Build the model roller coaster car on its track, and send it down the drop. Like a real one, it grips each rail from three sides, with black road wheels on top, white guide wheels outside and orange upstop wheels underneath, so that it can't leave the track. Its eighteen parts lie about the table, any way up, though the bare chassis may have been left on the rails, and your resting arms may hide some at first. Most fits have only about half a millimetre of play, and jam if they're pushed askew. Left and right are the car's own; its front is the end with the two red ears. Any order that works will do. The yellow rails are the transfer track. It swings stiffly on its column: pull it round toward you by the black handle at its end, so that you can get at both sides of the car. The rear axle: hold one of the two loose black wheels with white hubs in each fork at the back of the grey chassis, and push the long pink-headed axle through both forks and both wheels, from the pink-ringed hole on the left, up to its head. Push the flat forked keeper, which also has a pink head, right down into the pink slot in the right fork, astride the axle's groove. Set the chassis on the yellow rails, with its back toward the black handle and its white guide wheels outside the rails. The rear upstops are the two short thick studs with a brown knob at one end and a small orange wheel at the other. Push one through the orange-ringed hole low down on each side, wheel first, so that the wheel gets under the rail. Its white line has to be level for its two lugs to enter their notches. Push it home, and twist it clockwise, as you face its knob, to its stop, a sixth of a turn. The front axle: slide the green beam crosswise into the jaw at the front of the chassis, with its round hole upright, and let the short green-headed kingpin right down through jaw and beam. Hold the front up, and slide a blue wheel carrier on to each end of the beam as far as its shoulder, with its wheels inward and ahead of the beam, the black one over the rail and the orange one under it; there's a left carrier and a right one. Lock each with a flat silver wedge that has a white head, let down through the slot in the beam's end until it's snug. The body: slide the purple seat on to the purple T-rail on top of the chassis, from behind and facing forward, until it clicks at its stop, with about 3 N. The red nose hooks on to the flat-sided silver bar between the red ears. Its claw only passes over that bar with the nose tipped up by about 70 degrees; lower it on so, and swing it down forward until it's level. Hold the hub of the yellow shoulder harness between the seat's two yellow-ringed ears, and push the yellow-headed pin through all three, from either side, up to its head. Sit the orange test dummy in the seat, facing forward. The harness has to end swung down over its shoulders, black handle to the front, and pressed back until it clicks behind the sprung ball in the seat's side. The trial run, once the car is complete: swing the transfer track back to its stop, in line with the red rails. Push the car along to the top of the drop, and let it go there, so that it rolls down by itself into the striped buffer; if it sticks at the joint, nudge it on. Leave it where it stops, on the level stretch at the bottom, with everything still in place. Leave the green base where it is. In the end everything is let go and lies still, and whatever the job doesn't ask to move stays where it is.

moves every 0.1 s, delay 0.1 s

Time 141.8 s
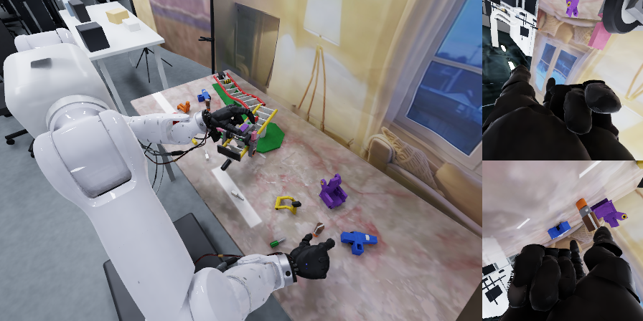C548 R561677322535526590407501536035e483602262 L505624395559495419572458555038e372636414

R505502511
R504501509
R503502510500498500500
R503502511
R503502508
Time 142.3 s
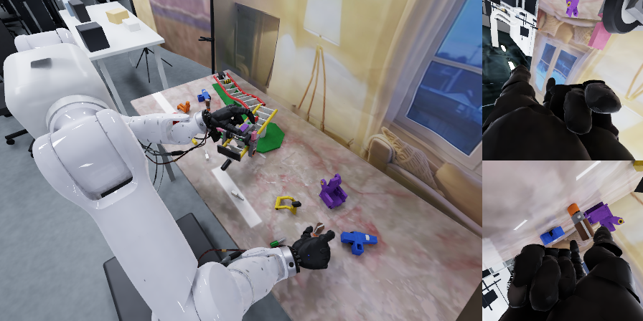C548 R564678329532526591406501533035e484606266 L505624395559495419572458555038e372636414

R502502507
R502502507
R502502507
R502502508
R501502506
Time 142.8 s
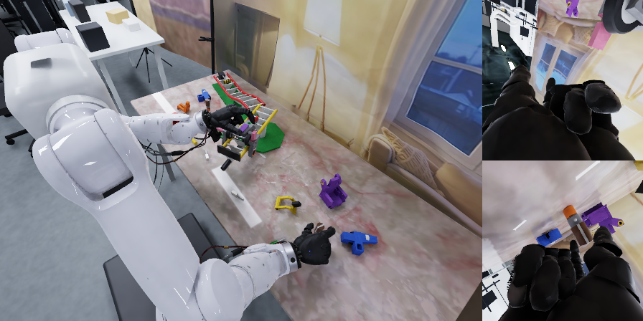C548 R565679332532526591406501533035e484608268 L505624395559495419572458555038e372636414

R500501503500499500474
R499501501500499500474
R499500500500499500491
R499500501500499500491
R499501501500500500491
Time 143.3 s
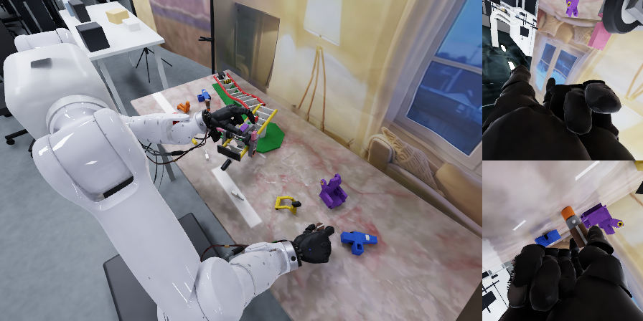C548 R565679333532525591405501532022e484607268 L505624395559495419572458555038e372636414

R500501500
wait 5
R496486501501499502490 L505492503499498507500
R493472502503498504490 L510484506498496515500
R490467512508497507490 L511475506497496515500
R488471522511496510490 L512475506497497515500
R491481518508497507490 L508482504499498508500
R492482517508497507490 L512486502499498508500
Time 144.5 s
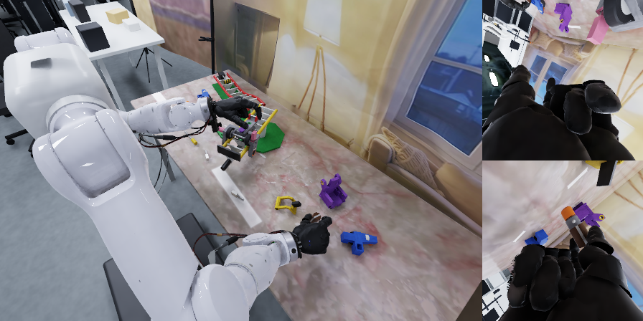C548 R560668339525519595405485527022e486598262 L510617398563508423577480561038e378636415

R488482523511496510490 L519495501498497515500
R486480528513495511490 L525493497498497516500
R486484527513495512490 L529498495498497516500
R487487527513495511490 L531505494498497516500
R488489527513496511490 L531508495498497516500
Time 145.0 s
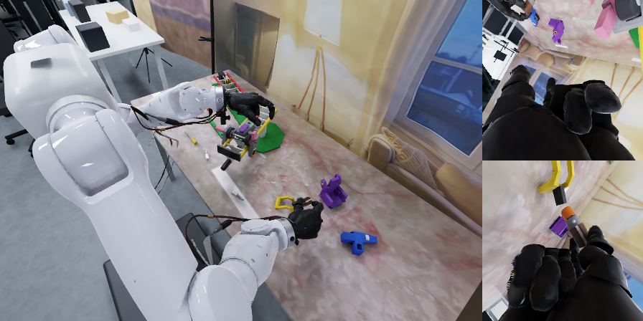C548 R554663349515505599409462516022e487595261 L521619397563523426575505566038e393635416

R487491527513496512490 L530513495496498517500
R487492528513495511490 L530516495495498517500
R488493528512496511490 L528520496494498516500
R488495527512496511490 L527523496493499516500
R493494517508497506490e496510502 L516515499495499510500
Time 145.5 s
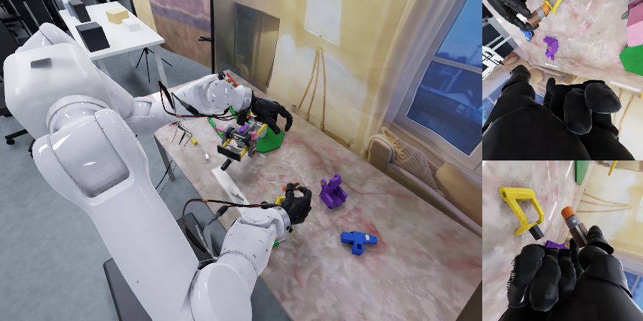C548 R545661364508484598421439496022e487598263 L536630394555536424566537565038e414627414

R494496515508498506490e495511503 L516514502495499509500
R491498519510498510490 L519523499493499513500
R493499516507498507490 L515516501495499510500
R494497516508498506490 L515516500495499510500
R492498521511497510490 L519523499492499514500
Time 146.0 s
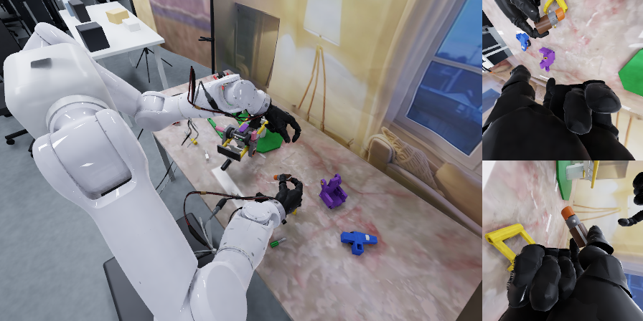C548 R541662371507473596429431485022e485603265 L543638394550538422558553562038e425620412

R493498516508498507490 L513516500495499510500
R495497516508498506490 L504515504495499510500
R492499522511497510490 L500522504492499514500
R488501526512496512490 L491526509491499516500
R489501524512496511490 L483523511492499515500
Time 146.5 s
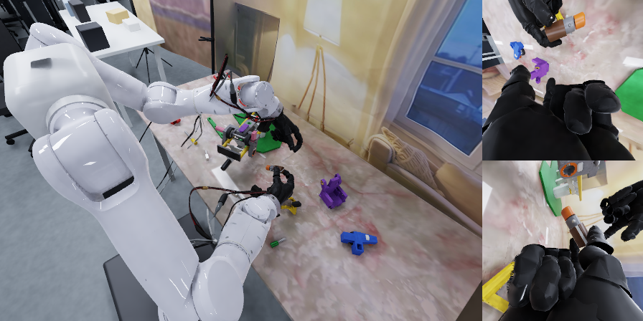C548 R535663382507458591445423469022e484610270 L546649394542538417542572555038e434611410

R495499515507498506490 L488515509495499509500
R496500514506499505490 L497506506499499503500
R494502516508498507490 L500500502
R493502517508498508490
R498501509504499504490 Le500498506
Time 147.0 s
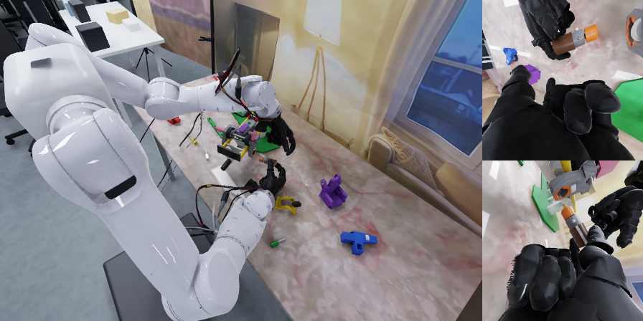C548 R530664391510446584458421454022e482616276 L542654396538538416534579551039e436608412

R498500507503499503490 Le500497507
R498501508504499503490e494509507 L500500504
R497501509504499503490e493509508
R499501506503500503490
R499501505503500503490
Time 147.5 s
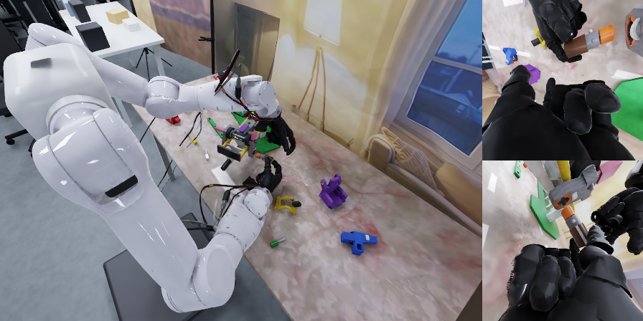C548 R528665395511441580465422448022e480620280 L542654396538538416534579551039e436608414

R499500505503500503490
R499500506503500503490
R501499505502500502490
R502498502
R503498500
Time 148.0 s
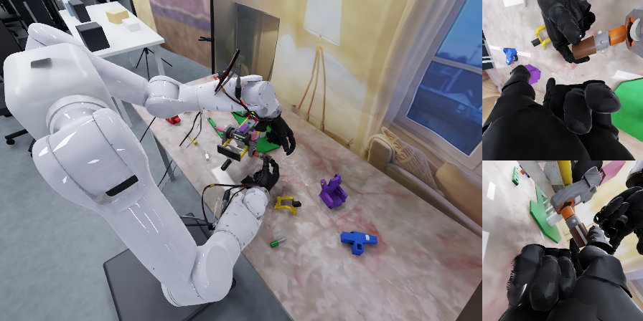C548 R527666397513439578469423445022e479622282 L542654396538538416534579551039e435608414

R502498500
R502498500
R502497500
R502498500
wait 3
R499500501502500500490
R498500503503500500490
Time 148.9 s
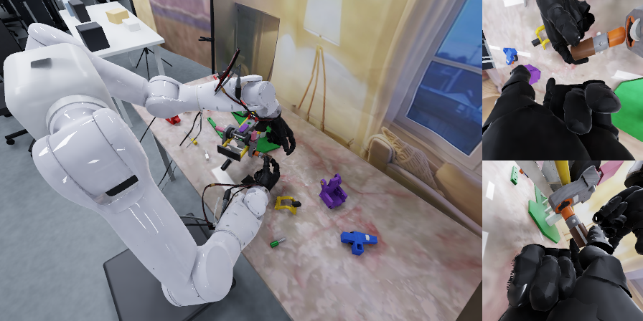C548 R527666397514438578469423444022e479622282 L542654396538538416534579551039e435608414

R498501503
hold
R498500501
R496499502
R495499503
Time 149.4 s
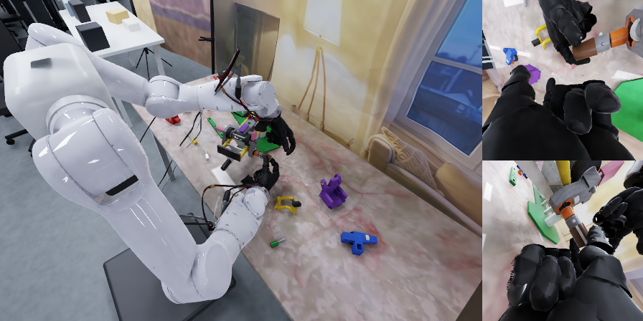C548 R527666398514437576469424443022e478623283 L542654396538538416534579551039e435608414

R494500503
R493501503
R492501503
R494501502
R496501501
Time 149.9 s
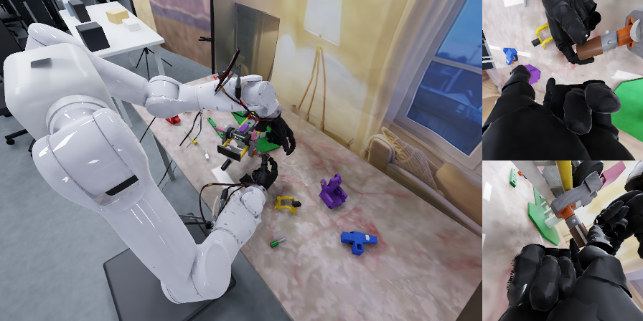C548 R525666399514437576469424443022e478624283 L542654396538538416534579551039e435608414

R497501501
R497501501
R497501500
hold
hold
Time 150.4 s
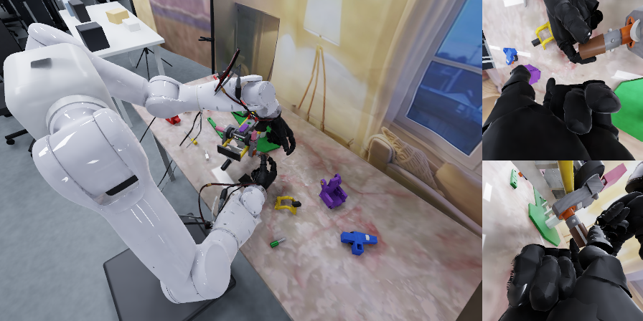C548 R524666399514437576469424443022e478624283 L542654396538538416534579551039e435608414

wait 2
R495500503
R492500505
R492500505
R494499504
R494499504
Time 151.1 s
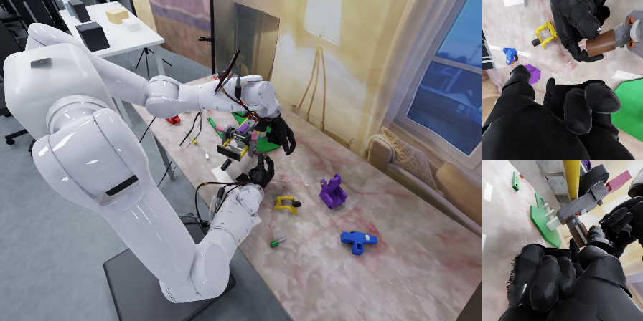C548 R522666401514437576469424443022e477624284 L542654396538538416534579551039e435608414

R493500504
R494500503
R494500503
R492500505
R495500503
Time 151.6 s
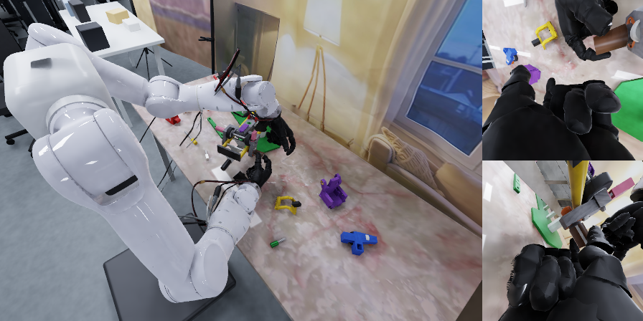C548 R519666402514437576468424443022e476625284 L542654396538538416534579551039e435608414

R497500502
hold
hold
hold
hold
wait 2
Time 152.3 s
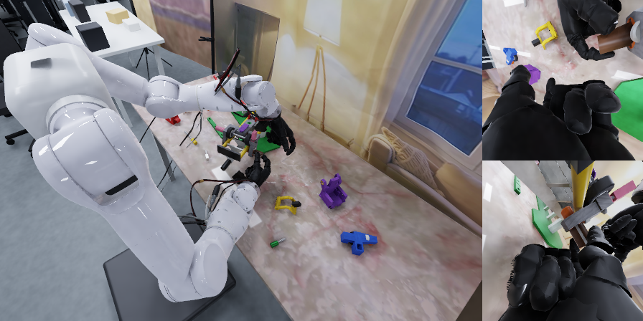C548 R519666403514437576468424443022e476625284 L542654396538538416534579551039e435608414

hold
hold
hold
R499500500496499503490 L499485502
R499500500491499505490 L497470504
R500500500490500505490 L499466505
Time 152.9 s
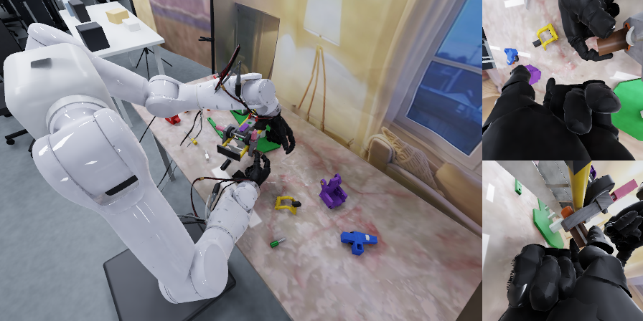C548 R519666403515440579471421446022e477624283 L541650397538538416533580551039e435608415

R500499499490500506490 L495469509
R499499499489500506490 L491472513
R500499499490500505490 L492475514
R500499500492500504490 L492491513
R500500500494500503490 L492505513
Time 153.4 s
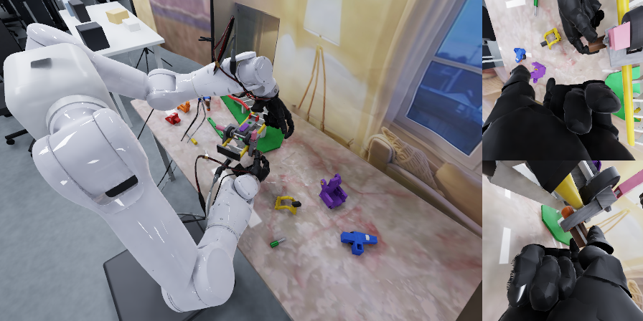C548 R518666403521457588479410461022e480620280 L538636402538538416534579551039e434606422

R500500499495500503490 L491511511
R500500499496500503490 L493509508
R500500499497499502490 L494506506e496508496
R501500499497499502490 L495505505e496508495
R501500499497500502490 L496504502
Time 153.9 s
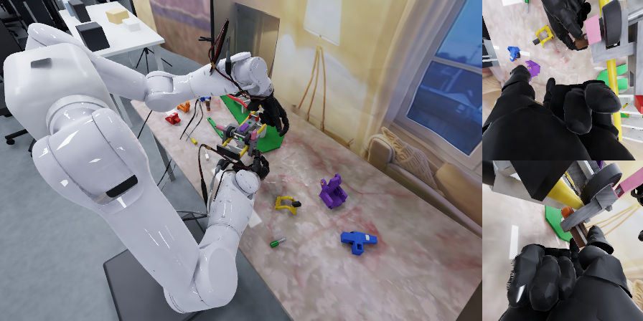C548 R518666403523465591483407468022e481619279 L534640407538539416534579552039e430609424

R501500500497500501490 L496504503
L496504504
R500500499492500504490 L498502502
R500500499486500508490
R500499499485500509490
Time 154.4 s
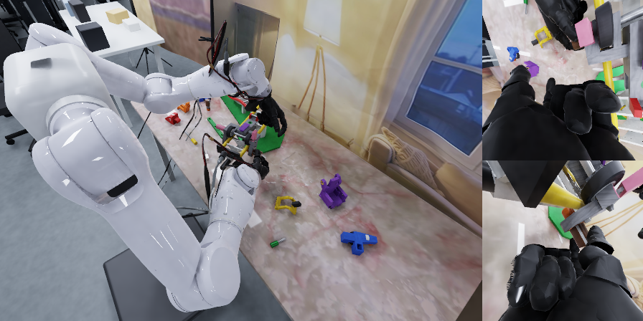C548 R518666403525478594490403480022e484618280 L533641408538538416534579551039e429611424

R501499499485500508490
R501498499485500508490 Le501503493
R501498500485500508490 Le501503492
R501498500486500508490e504505519 L500500497
R502499501486500508490e504506522
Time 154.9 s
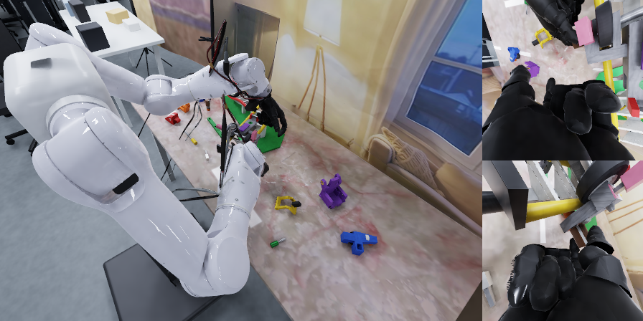C548 R518666402526506596504400505022e488618286 L533641408538537416534579551039e429612423

R502499501486500509490
R502499501485500509490
R502498501485500508490
R502498501486500508490
R502499501492500504490e517487514
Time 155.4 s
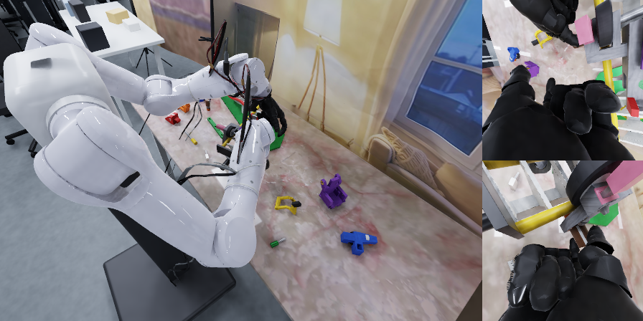C548 R518665402523536590520407532022e491619298 L533641408538538416534579551039e429612422

R502499501e512489503 Le501502495
Le501501495
hold
hold
hold
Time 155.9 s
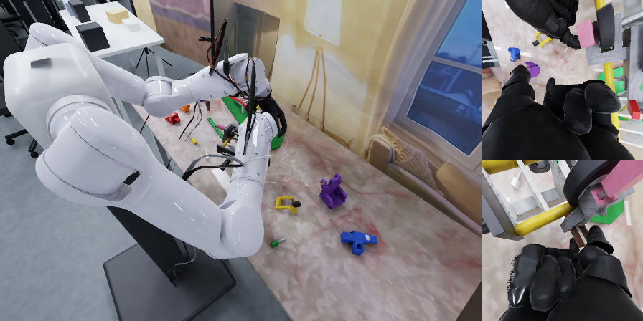C548 R518665403522540589521409536022e495616301 L533641408538537415534579550039e430612421

hold
hold
hold
hold
hold
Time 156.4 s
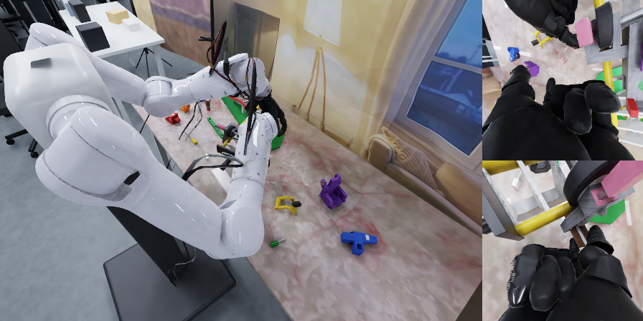C548 R518665403522540589521409536022e495616301 L533641408538538416534579551039e430612421

R501500500500500500514
R501500500500500500514
R501500500500500500508
hold
hold
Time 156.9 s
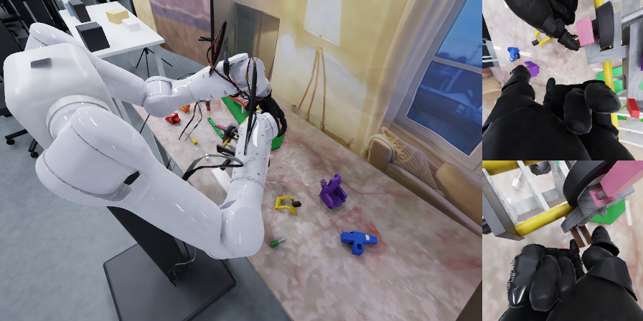C548 R518665403522540589522409536030e495615301 L533641408538538416534579551039e430612421

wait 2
R508500496500500500505
R514500492500500500505
R513500492
R510500494500500500505e513482493
R509500495e516479493
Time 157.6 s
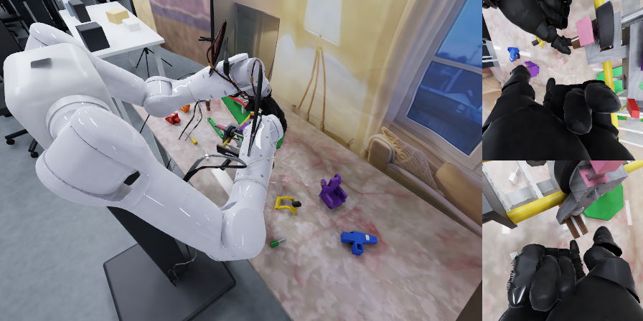C548 R521665401521540589522409535035e496614299 L533641408538538416534579551039e430612421

R513500491
R509500494
R507500495
R507500496e509486497
R507500496e510484496
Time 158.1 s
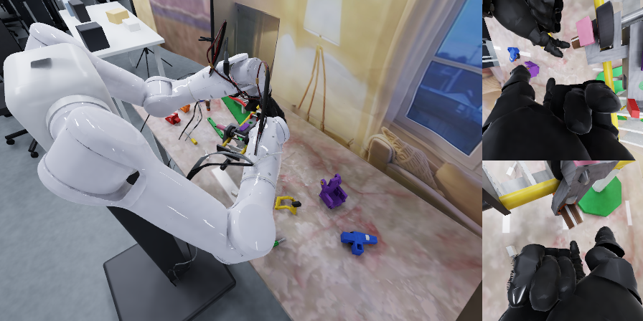C548 R525665398521540589522409536038e500608297 L533641408538538416534579551039e430612421

R508500494
R504500497
hold
hold
hold
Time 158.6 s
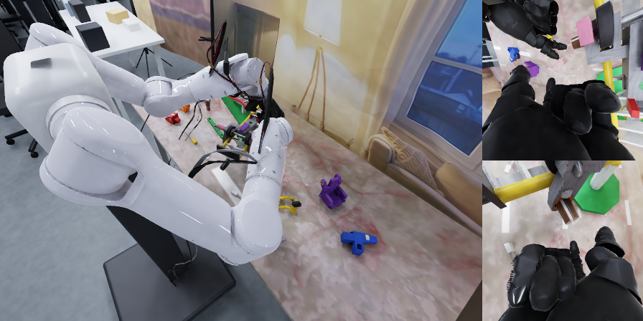C548 R528665397522540589521409536038e503605296 L533641408538538416534579551039e429612422

L491496512504503500500
L483492523508507499500
L480490530510507498500
L480489530510507497500
L480489529510508497500
L479491528510508498500
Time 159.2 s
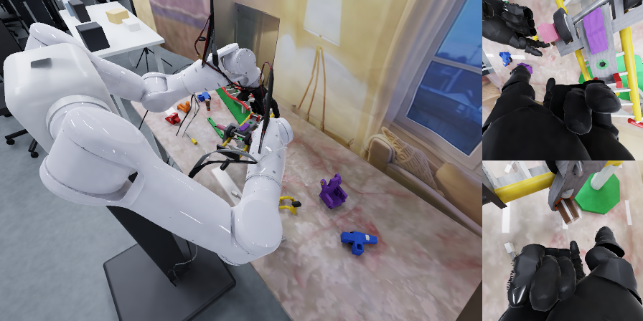C548 R527665397522540589521409536038e503605296 L523637421529549418543570557039e423612431

L479490528510508499500
L479490528509508499500e482493527
L480489529509508498500e481491528
L480489531511508497500
L480489529511508497500
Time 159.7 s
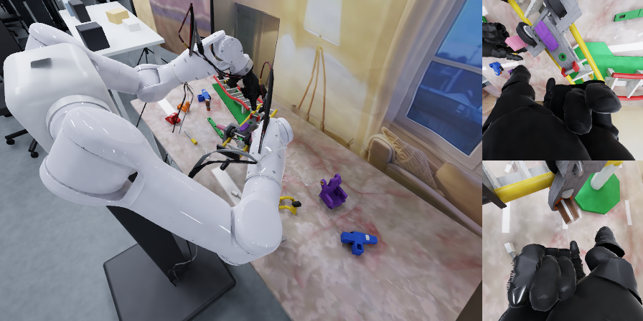C548 R527665397522540589521409536038e503605296 L514633434519561423553560560039e415611442

L480489528510507498500
L479490529509507499500
L479489529509508498500e477488523
L480489529509508498500e476486523
L479491531511507498500
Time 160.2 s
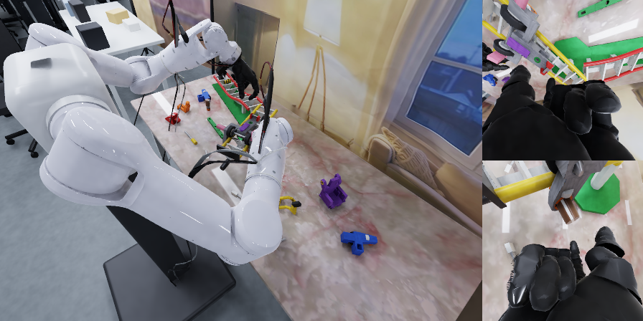C548 R527665397522540589521409536038e503605296 L503628448510572431564548560039e405608451

L479494529511508498500
L479495528510508498500
L479502528509507498500
L479508528509507498500
L478512527508507499500
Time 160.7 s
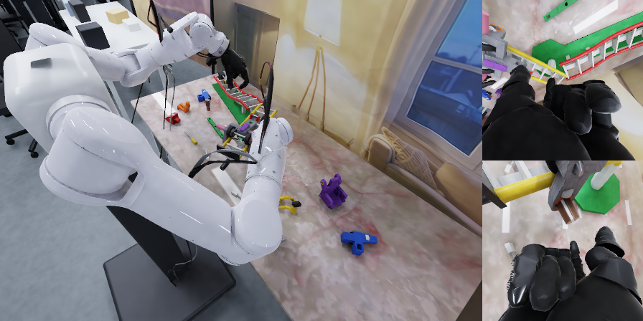C548 R527665397522540589521409536038e503605296 L492627465503584446575533557039e391604458

L479515526508507499500
L480518525508507499500
L479520524508507499500
L487512515505503499500
L487513515505503500500
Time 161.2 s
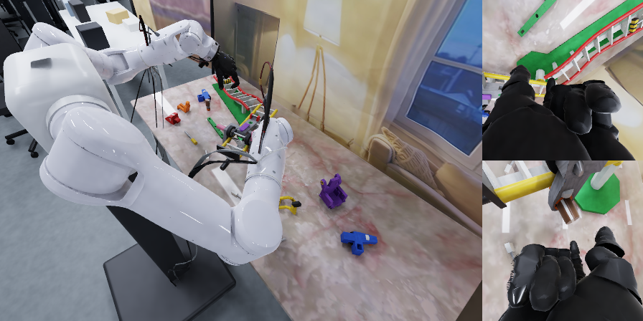C548 R527665397522540589521409536038e503605296 L483635476500591457581525552039e379604459

L485515520507506499500
L479521525508507499500
L486514516504504500500
L485514516504503500500
L484515521507506499500
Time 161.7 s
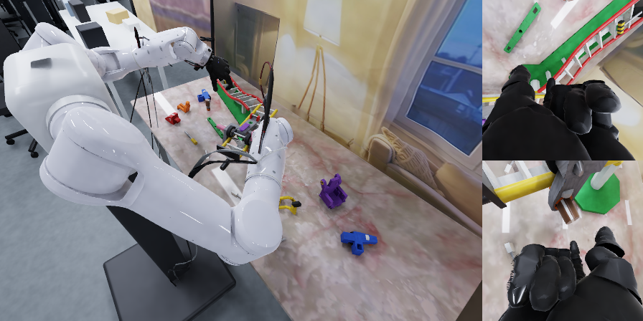C548 R527665397522540589521409536038e503605296 L477641484498594467587518546039e371603460

L478522526508506500500
L486514515504503500500
L485515514504503501500
L484517519507507499500
L478523525508507500500
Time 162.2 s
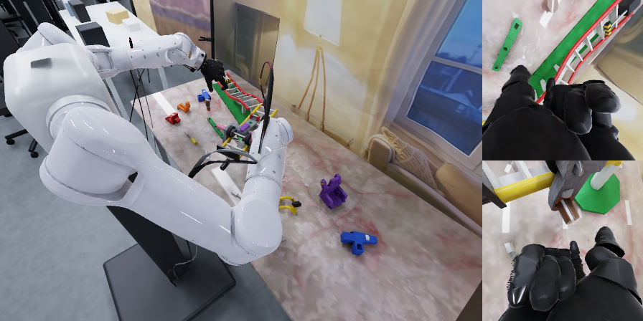C548 R527665397522540589521409536038e503605296 L470648494498598479592510539039e364600460

L485516515504503501500
L486516514504503500500
L484517519507506499500
L478522523507506501500
L485515515504504500500
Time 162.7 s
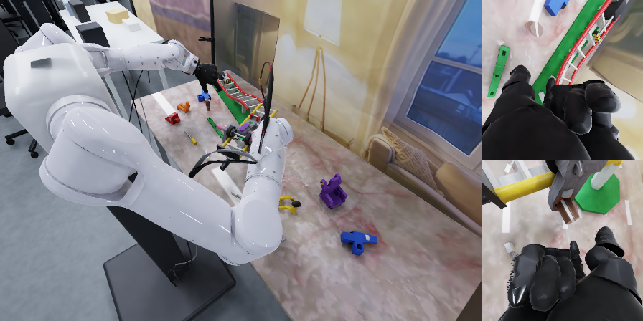C548 R527665397522540589521409536038e503605296 L463656505499600491595504530039e359598459

L488512512503503500500
L490511512504503500500
L489511512503502500500
L491509509502502500500
L492508508502502500500
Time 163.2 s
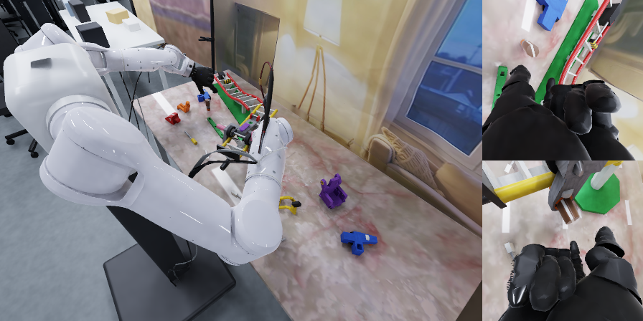C548 R527665397522540589521409536038e503605296 L457661511499600498597502525039e357597459

L494506506502502500500
L494505506
L495505506502501500500
L495504506
L495504505502501500500
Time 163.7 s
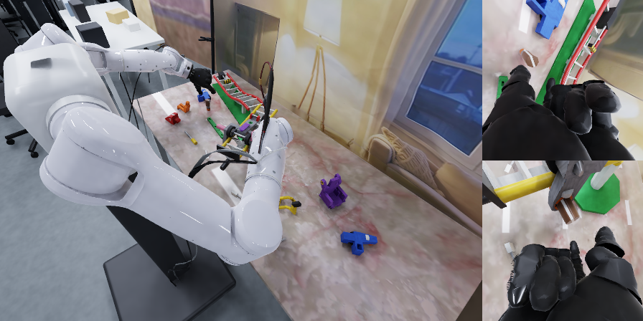C548 R527665397522540589521409536038e503605296 L455664514499600501598500522039e357597459

L497503503
L498502501
hold
hold
L499512500499497499500
L499521501499495499500
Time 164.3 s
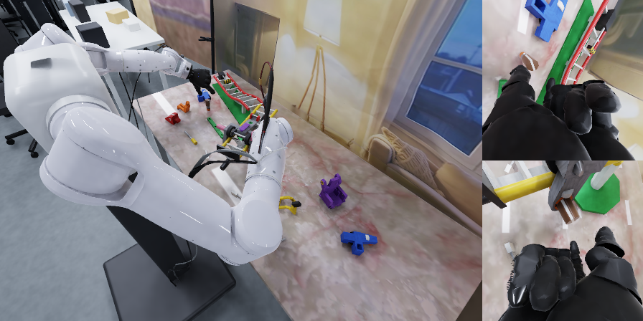C548 R527665397522540589521409536038e503605296 L454665515500600503598500522039e357598459

L499525499498495500500
L500514499499497500500
L500510499
L500511500499498499500
L500512499
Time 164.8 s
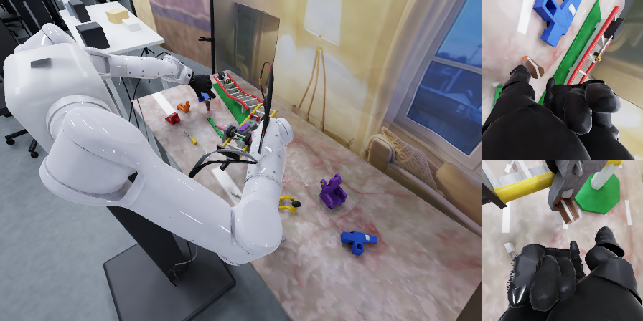C548 R527665397522540589521409536038e503605296 L454673516501600501596499528039e359601458

L500510499
L500507499500499500500
L500507500500499500493
L500508499500500500493
L500508499
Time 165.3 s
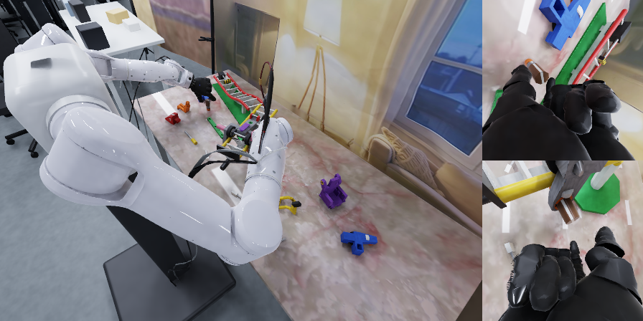C548 R527665397522540589521409536038e503605296 L454677516501600501595499530036e360603457

L501505500
L501503500499500500478
L501500500500500500478
L501499499500500500491
L501499499500500500491
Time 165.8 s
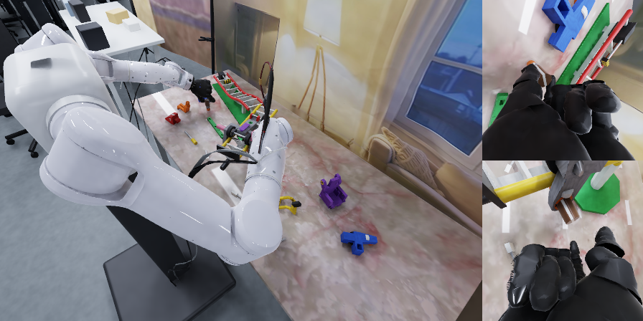C548 R527665397522540589521409536038e503604295 L454679516501600500595499530022e361604457

L501500500500500500491
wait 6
R495477504504497496500 L500487495497498499490
R489454508508493493500 L501475490494496498490
R490450509509492492500 L503477487493495498490
R492459507507493493500 L504488485492494498490
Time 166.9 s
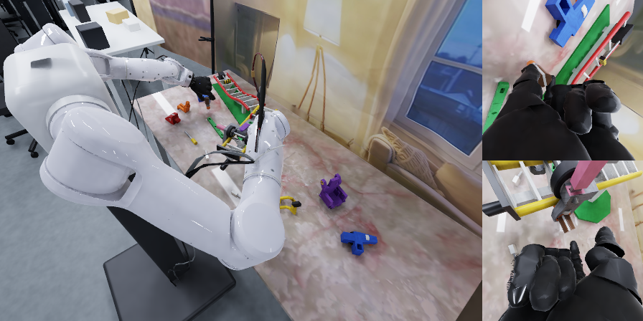C548 R525654398518533593514406531038e503602292 L454674513502600494594500534022e358602457

R491463506506494494500e506484492 L503494483491494498490
R494474505504496496500e506485495 L502495490495496498490
R495475505504496496500 L502495491495496498490
R492470506505495495500 L502495486492494498490
R492463507506494494500 L503493484492494498490
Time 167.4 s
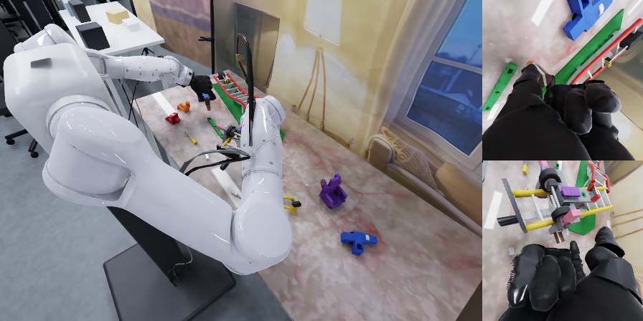C548 R521639401512524596503403523038e505596289 L456671506507598481590503544022e356601456

R495473504505496496500 L502495490495496499490
R494474505505496496500 L502495490494496498490
R492469506506494494500e503487495 L503494486491494497490
R490463508508493493500e504485495 L503493484491493498490
R495478504504496495500 L502495491495496499490
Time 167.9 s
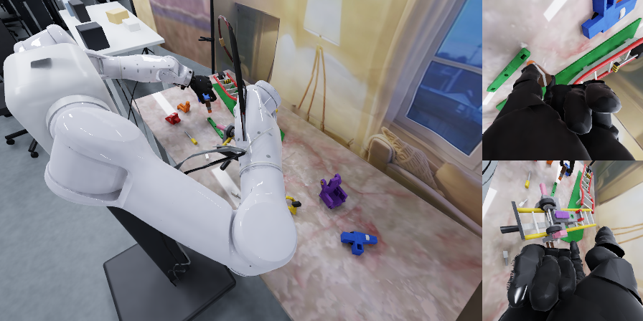C548 R517624404504513599493401513038e506592287 L457669499512594467585507552022e354602456

R491483506506494494500 L503494487493495498490
R486481510510490490500 L504492479488491497490
R482485511511488490500 L505490474486490496490
R481492510511488490500 L504490475486490496490
R482497510511489490500 L504491475486490497490
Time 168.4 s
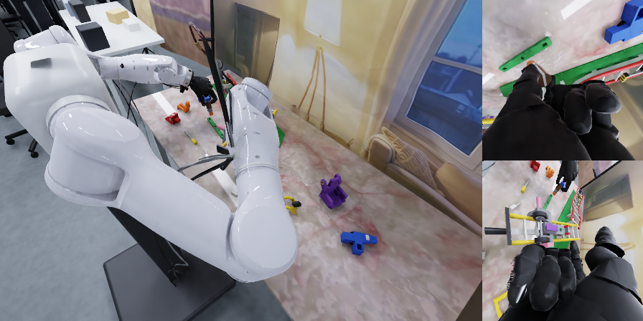C548 R511614409487495599474404492038e505591284 L459665487524583450576516563022e351602454

R482499510511489491500 L504492475486490497490
R481502511510489491500 L505492475486490497490
R481502511510489490500 L505494474486490497490
R479502512509488490500 L505495473486490496490
R480502512508488490500 L504497473486490496490
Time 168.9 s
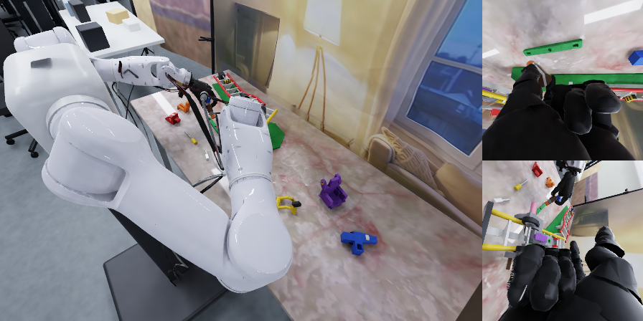C548 R503612415467482593461413469038e504593283 L462662476538568438565528571022e349604452

R479502514506487488500 L504499473486490497490
R478503515503487487500 L505500473486490496490
R478501517501488487500 L505501473485490496490e496517484
R478501517499488486500 L505502474485490497490
R477501517497488485500 L505502474485489496490
